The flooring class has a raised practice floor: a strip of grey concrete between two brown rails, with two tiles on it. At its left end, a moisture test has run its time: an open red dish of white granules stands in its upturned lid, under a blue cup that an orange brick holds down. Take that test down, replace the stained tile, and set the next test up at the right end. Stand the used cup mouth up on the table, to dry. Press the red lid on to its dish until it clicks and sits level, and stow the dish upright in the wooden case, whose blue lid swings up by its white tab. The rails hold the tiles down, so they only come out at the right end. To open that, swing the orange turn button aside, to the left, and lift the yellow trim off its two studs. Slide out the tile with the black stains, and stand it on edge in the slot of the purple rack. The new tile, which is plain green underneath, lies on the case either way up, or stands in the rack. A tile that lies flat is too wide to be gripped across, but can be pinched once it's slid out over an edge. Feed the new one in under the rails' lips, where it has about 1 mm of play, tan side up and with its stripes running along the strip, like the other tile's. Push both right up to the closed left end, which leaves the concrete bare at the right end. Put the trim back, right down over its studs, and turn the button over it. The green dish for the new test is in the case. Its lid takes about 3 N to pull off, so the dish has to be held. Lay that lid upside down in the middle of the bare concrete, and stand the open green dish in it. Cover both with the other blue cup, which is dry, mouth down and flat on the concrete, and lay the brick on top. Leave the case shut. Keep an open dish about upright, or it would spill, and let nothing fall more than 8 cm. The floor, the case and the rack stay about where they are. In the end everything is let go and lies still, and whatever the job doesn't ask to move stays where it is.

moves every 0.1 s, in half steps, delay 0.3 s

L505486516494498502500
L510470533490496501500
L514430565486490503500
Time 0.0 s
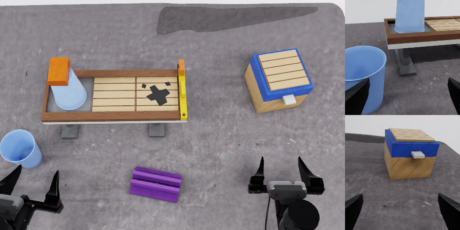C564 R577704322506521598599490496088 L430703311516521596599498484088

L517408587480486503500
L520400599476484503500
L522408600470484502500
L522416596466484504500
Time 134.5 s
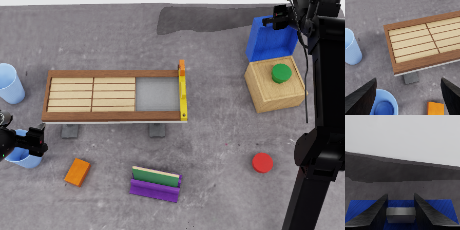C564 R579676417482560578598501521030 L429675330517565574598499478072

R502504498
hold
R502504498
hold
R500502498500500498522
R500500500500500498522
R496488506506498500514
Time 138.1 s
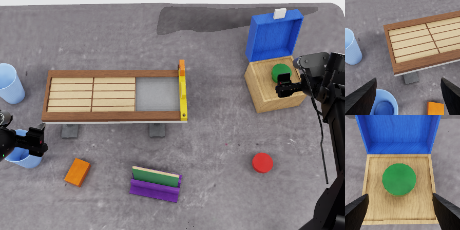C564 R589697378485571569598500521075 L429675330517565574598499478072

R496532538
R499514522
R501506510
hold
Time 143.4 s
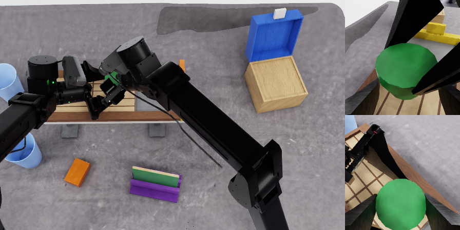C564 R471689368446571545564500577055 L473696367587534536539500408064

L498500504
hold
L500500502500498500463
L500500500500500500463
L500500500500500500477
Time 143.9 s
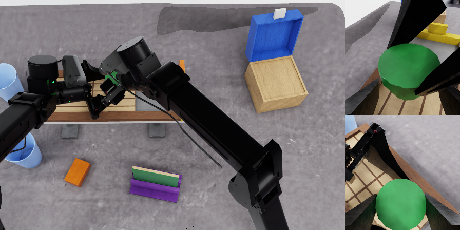C564 R471689368446571545564500577055 L473696367586534537539500408064

L500500498500500500490
L500500498500500500490
L500500498500500500490
hold
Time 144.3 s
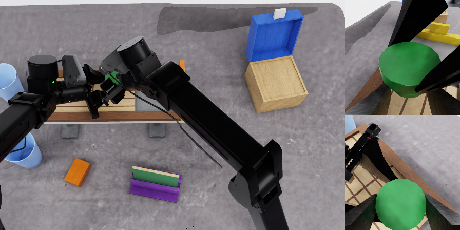C564 R471689368446571546565500576055 L473696368586534538540500408039

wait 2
R500492500
R500482498
R508466492
R515454487 L500508502
R517452487 L498508502
R517462487 L498504502
R510490495
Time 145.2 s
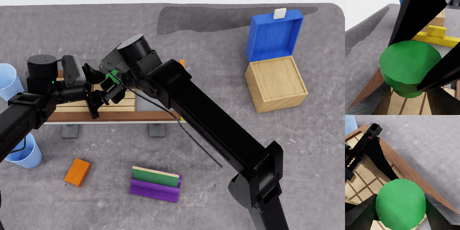C564 R472686367447572545565500576055 L473695367587533537539501408039

R506502498 L502496498
R504502500 L502496498
L502496498
L502496500
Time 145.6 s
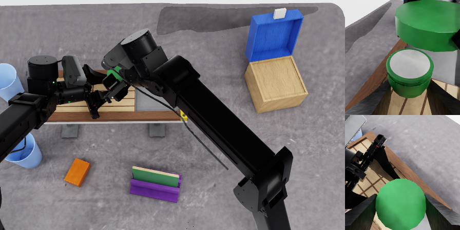C564 R474680365446571545564500576055 L473696368585535538541500409039

hold
hold
hold
hold
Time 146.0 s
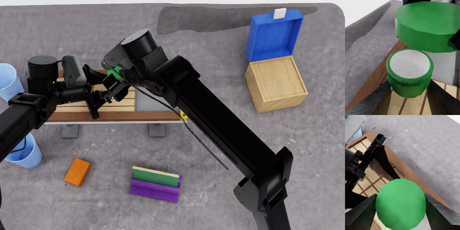C564 R474680365446571545564500576055 L473696367586535538540500409039

R510488493498506506490 L484510501498500506490
R521476485495510512490 L466520502495500512490
R519470487486524537490 L456532501493500514490
R513474491476536561490 L454538501493500516490
R504482494465542576490 L472536498495500510490
R502478496461542582490 L488532497498500506490
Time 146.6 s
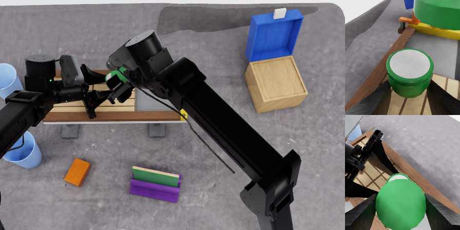C564 R477678363445570546568506573055 L469698368585538537540500409039

R500474496455538585490 L496522500
R500472496453534587490 L496514500
R502472496449526587490 L496508500
R502472494445520585490 L496506500
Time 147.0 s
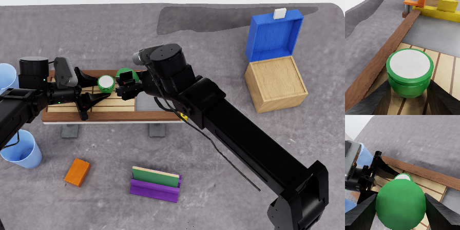C564 R480676361430553549572550548055 L465703368583543536541499409039

R504470494443514585490 L496506500
R504472492441508583490 L496508498
R507472490437502582490 L498506498
R507472490435496580490
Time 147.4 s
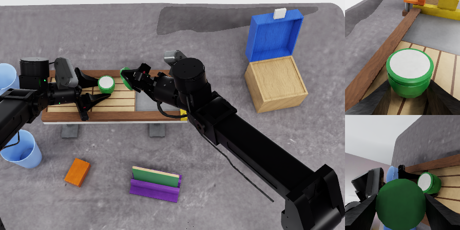C564 R481674360418530549540591513055 L465703368583543536540499409039

R507476490440492570490
R507480490446488563490
R504482492459490548490
R504488494470490534490
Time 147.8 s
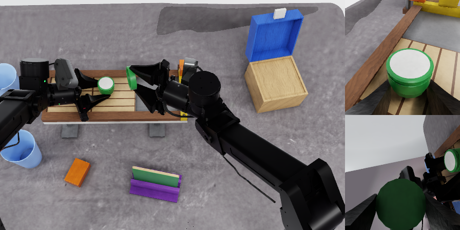C564 R483670359410505544493596474055 L464704368582544536541499409039

R500492496485494519490
R500498498494498508490
hold
hold
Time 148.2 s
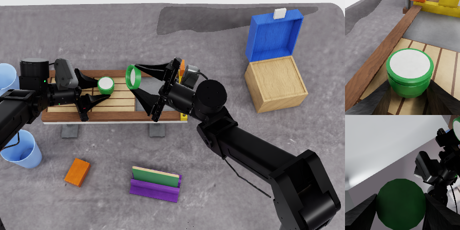C564 R484668358409490540470582451055 L464704368582544536541499409039

hold
hold
L500500500500500500516
L500500500500500500516
L500500500500500500512
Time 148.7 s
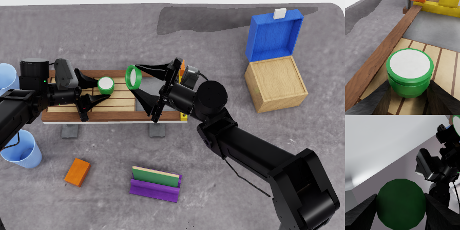C564 R484668358409489539469580450055 L464704368582544536541499409039

hold
hold
hold
L484484493500500500510
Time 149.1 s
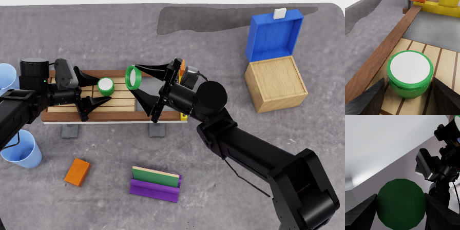C564 R484668357409489540469580450055 L464704368582544536541499409054

L469466486500500500510
L467428476498498494506
L474400472499496486500
L506382464498492468500
L530384460497486454500
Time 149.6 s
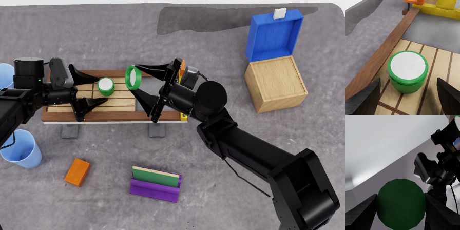C564 R484668357409489540469580450055 L461700366582544537541499409063

L545412459495484446500
L546432461496484442500
L546448463496486440500
L544450465500486438500
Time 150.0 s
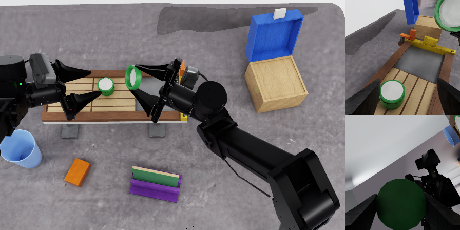C564 R484668357409489540469580450055 L461682360585531542546493411063

L534454472501488448500
L521458477503490456500
L509474491500494474500
L500488500499496488500
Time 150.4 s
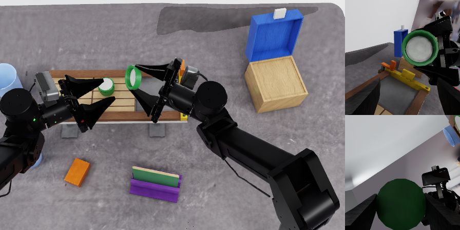C564 R484668357409489540469580450055 L472673351587498548546473415063

L496496506
L496500504
L498500504
L498500504
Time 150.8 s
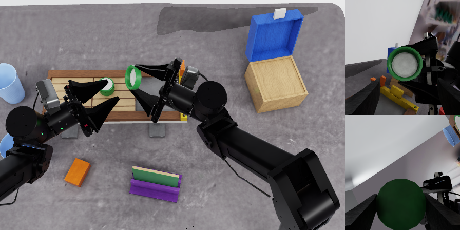C564 R484668357409489540469580450055 L474669348585485551544468416063

hold
hold
hold
hold
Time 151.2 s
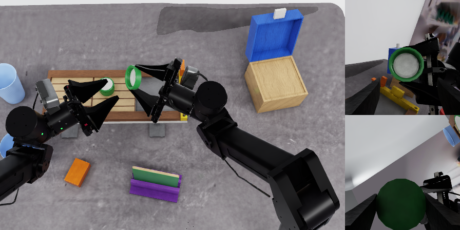C564 R484668357409489540469580450055 L474669349584485551545467417063

L515498511500500500513
L531496522500500500513
L548490531502500500507
L556488537
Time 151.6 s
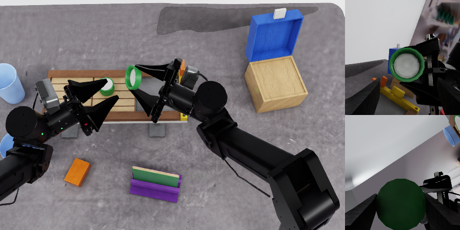C564 R484668357409489540469580450055 L474669349584485552545466417066

L546490533
L534492526
L517494515
L508498504
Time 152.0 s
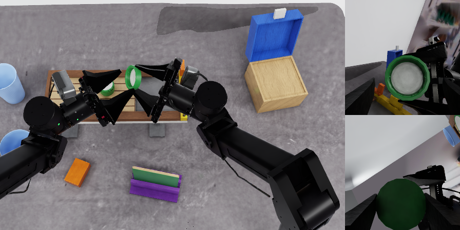C564 R484668357409489540469580450055 L483667354585484551544466417076

hold
hold
L500498502502500500466
L500498502502500500466
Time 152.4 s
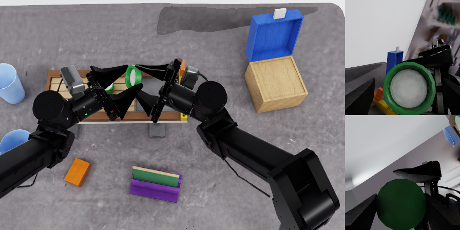C564 R484668357409489540469580450055 L486667357584485552545466417076

L500496502500500500479
L500496502500500500488
L500498502500500500488
L500498500500500500488
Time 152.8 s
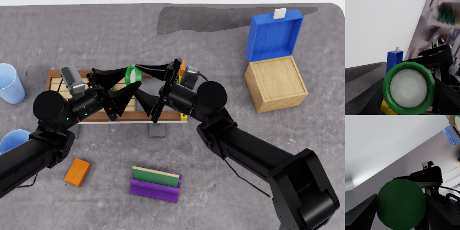C564 R484668357409489540469580450055 L486667357584485551544466417055

hold
R498500500500498500520
R498500500500498500520
R500500500500498500514
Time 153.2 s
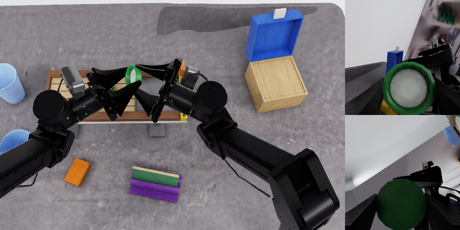C564 R484668358409489540468580450055 L486667357584485551544466417055

hold
hold
hold
hold
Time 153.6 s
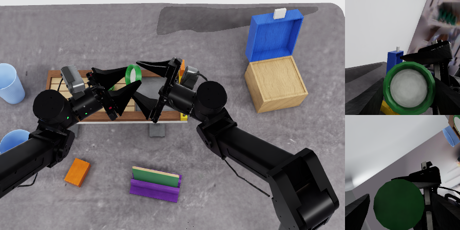C564 R484668358409489540469580449073 L486667357584485552545466417055

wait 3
R521502491 L490508495500498504490
R541504482 L481516489497496510490
R572518468515512485500 L494538500492486530490
R593530460528522470500 L513558513485480547490
R599544456543532451500 L530578526476474565490
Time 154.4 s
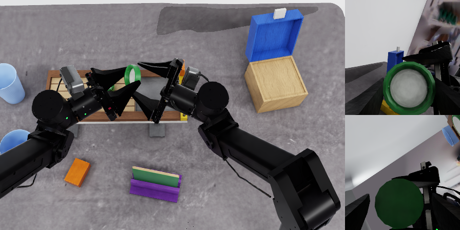C564 R486669357409490539469580449073 L485667356584486552546467418055

R601556460548538439500 L534586532472472572490
R598564462549538427500 L538594532463474578490
R600566462547536421500 L538602532457476580490
R605570460541532414500 L532604528453480575490
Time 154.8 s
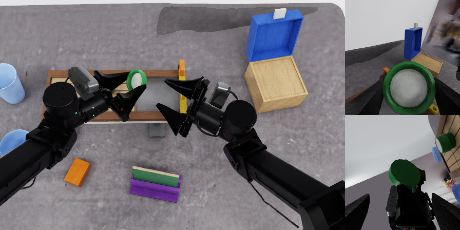C564 R504674348414500551481593468073 L489675359577515562564475427055

R609574458536528410500 L527604524452482567490
R613576457528522406500 L513590513465488546490
R615578455522518403500 L504578502476492529490
R617580449514512401500 L498554502489496513490
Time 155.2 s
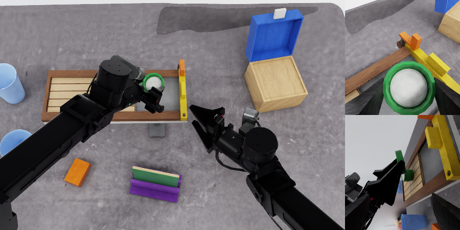C564 R522684340431520570523597495073 L498691366551561561580493440055

R622582445506508398500 L500538504498496504490
R624582443496502400500 L502522504
R626582441488498403500 L502512504
R612572445483492417500 L502506502
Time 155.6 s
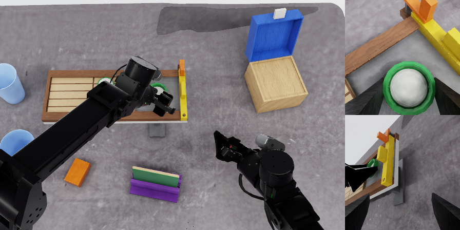C564 R542696331457542580573569503073 L499704367536577553583499444055

R597564450480488427500 L502506502
R568546462483488449500 L502506502
R548532471486490463500 L502506502
R523516485493494482500 L502504500
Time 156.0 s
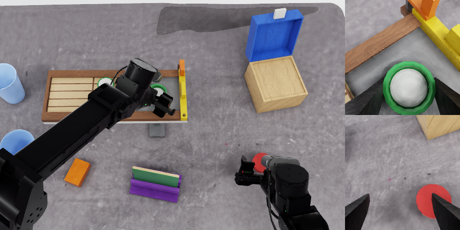C564 R564709321486563576598521500073 L499705367536577553583500444055

R508508492496496492500
hold
hold
hold
